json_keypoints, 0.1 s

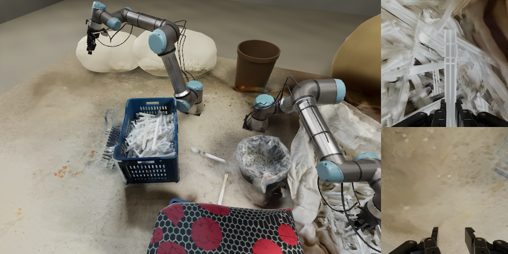R 122 -984 392, 31 -38 -87, 65 76 -10, 42. L 645 704 180, -2 14 -99, 14 -98 -14, 15. Camera 1148 168 1066, -64 -25 -72, -36 93 0
{"right": {"points": [85.1, -938.9, 496.6, 102.1, -1008.0, 395.1, 142.2, -960.9, 388.8]}, "left": {"points": [648.0, 687.1, 299.3, 647.6, 686.6, 178.0, 642.8, 721.2, 183.0]}}

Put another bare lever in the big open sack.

{"right": {"points": [85.2, -938.9, 496.6, 102.3, -1007.9, 395.1, 142.1, -961.1, 388.8]}, "left": {"points": [647.0, 707.2, 283.8, 645.3, 714.8, 163.6, 642.6, 734.4, 166.6]}}
